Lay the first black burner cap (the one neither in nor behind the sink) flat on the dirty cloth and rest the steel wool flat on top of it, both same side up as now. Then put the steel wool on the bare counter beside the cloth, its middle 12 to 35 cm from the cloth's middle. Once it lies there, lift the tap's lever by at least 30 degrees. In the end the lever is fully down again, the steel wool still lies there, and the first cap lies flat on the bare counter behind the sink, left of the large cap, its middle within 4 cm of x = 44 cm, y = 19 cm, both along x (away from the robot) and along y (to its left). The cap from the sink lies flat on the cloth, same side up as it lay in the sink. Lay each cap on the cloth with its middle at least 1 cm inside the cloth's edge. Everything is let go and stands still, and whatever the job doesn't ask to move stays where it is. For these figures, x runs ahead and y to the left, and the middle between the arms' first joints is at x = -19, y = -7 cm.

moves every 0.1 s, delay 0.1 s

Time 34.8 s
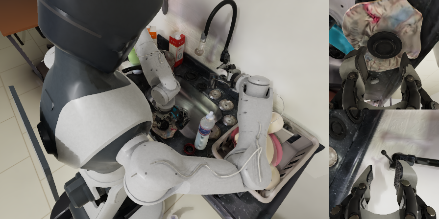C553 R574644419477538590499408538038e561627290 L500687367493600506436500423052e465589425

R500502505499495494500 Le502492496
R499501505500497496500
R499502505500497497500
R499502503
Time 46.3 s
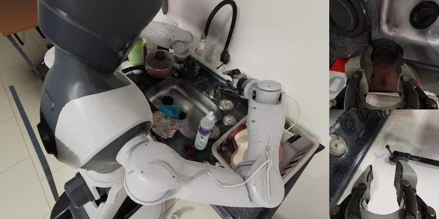C553 R575640406473540587487408538038e562623278 L525684457498598518436512424036e452593435

L518502526503499499490
L512503527
L505504527
L501504524
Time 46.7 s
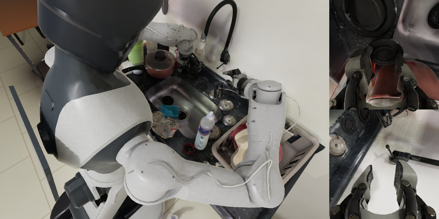C553 R575640406473540587487408538038e562623278 L531684467499598520436515424036e459598431

L499504515
L498504512
L498505512
L498504512
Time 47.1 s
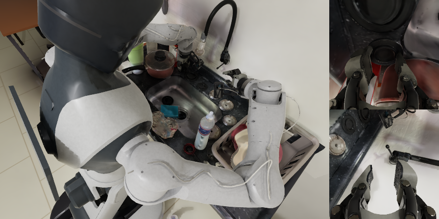C553 R575640406473540587487408538038e562623278 L531686473499598520436515424036e461601429

L499506507
L499508504
L498508503
L498506503
